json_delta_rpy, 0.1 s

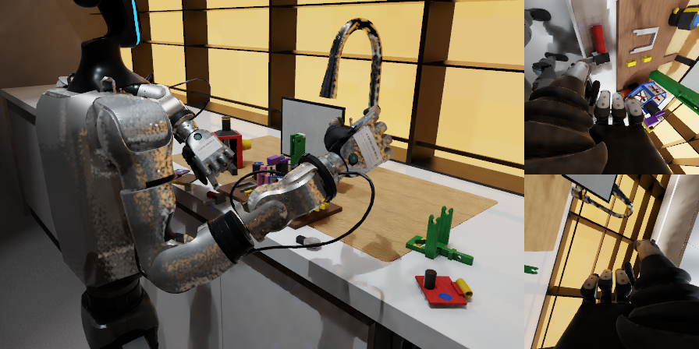R 315 -241 236, 62 74 26, -66 67 -34, 33, tips -7 -72 142, -6 -120 144, 3 -82 91, 19 -84 92, 32 -91 85. L 249 74 51, 16 15 -98, 16 -98 -12, 22, tips -2 84 137, -1 121 139, 6 89 85, 19 95 84, 32 100 78. Camera -221 -670 378, 60 73 -33, 77 -64 0

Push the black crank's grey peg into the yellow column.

{"right": {"grip": 0.46}, "left": {"position": {"x": 0.5, "y": 0.6, "z": 0.2}, "grip": 0.24}}
